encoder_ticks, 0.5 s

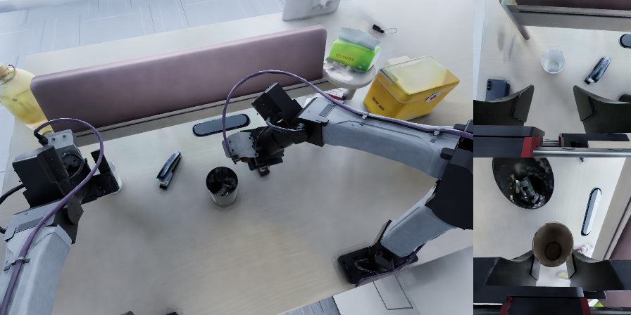R joints 33 94 73 -39 -12 -61, 330 -86 140, 30 45 -84, 93 5 35, 47. L joints 5 71 50 -17 0 0, 353 337 165, 78 6 -63, 7 -100 0, 86. Camera -24 80 747, 50 -15 -85, -29 -96 0
2426,3119,2883,1607,1910,1355,47,2099,2858,2614,1853,2050,2053,86

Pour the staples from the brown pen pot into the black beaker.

2315,2974,2699,1816,1901,1533,40,2099,2858,2614,1853,2050,2053,87
